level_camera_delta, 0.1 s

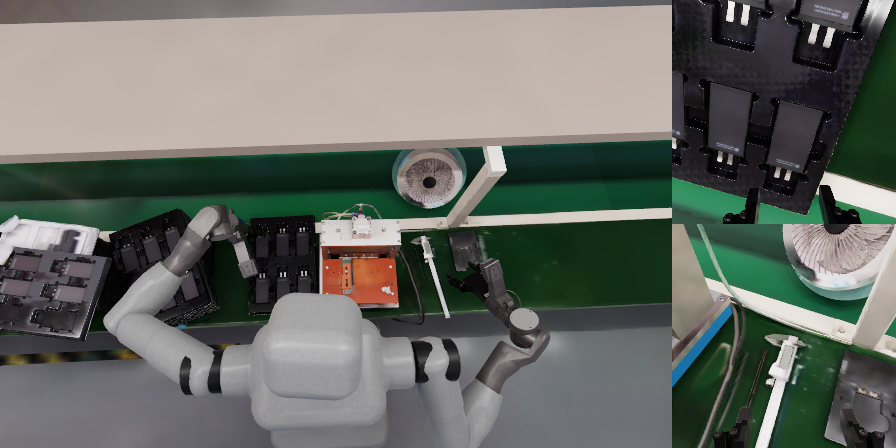R 385 1150 294, -37 58 72, 89 2 45, 70. L -258 1201 418, 14 98 17, -94 19 -29, 47. Camera 1289, 0 93 36, 100 0 0

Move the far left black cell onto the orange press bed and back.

L506506499501510509499
